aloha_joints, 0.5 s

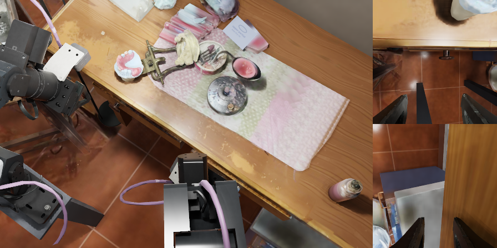R joints 38 112 23 22 19 -58, 250 -107 -77, 49 -3 -87, 87 3 49, 26. L joints 14 64 29 -35 15 9, 222 240 58, 37 -17 -91, 0 -98 19, 50. Camera 92 -133 887, 24 16 -96, 56 -83 0
[0.239, 1.117, 0.498, -0.611, 0.260, 0.157, 0.56, 0.658, 1.956, 0.397, 0.391, 0.334, -1.006, 0.29]

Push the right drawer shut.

[0.239, 1.117, 0.498, -0.611, 0.260, 0.157, 0.56, 0.647, 1.948, 0.408, 0.463, 0.355, -1.010, 0.29]
